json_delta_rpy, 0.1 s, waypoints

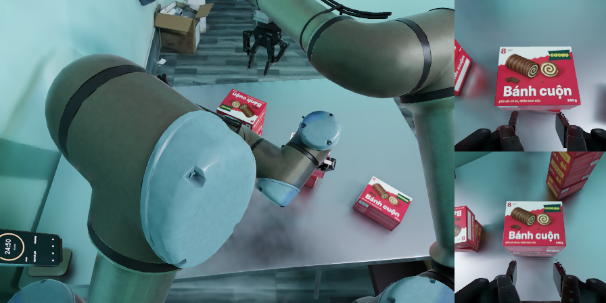R 691 -92 249, -37 20 -91, 48 88 0, 48. L 417 -210 136, 40 -14 -91, -34 -94 0, 48. Camera -111 8 884, 61 -1 -79, 0 -100 0

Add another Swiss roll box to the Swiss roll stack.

{"right": {"position": {"x": -6.2, "y": -11.8, "z": -9.3}, "rotation": {"roll": 0.0, "pitch": 0.1, "yaw": 0.6}}, "left": {"position": {"x": -0.7, "y": 0.4, "z": -1.2}, "rotation": {"roll": 0.1, "pitch": 0.0, "yaw": -0.1}}}
